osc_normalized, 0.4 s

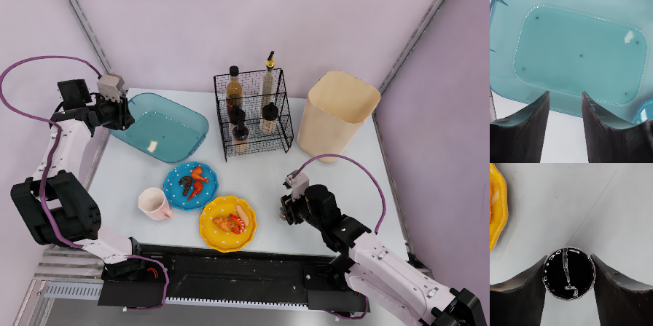R 203 -150 86, 64 48 -60, 60 -80 0, 39. L 431 386 206, 78 -20 -59, -24 -97 1, 30. Camera -114 -8 864, 51 0 -86, 4 -100 2

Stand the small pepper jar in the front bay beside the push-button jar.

[0.311, 0.075, 0.407, 0.013, -0.017, -0.046, 0.31, 0.000, 0.000, 0.000, 0.000, 0.000, 0.000, 0.31]
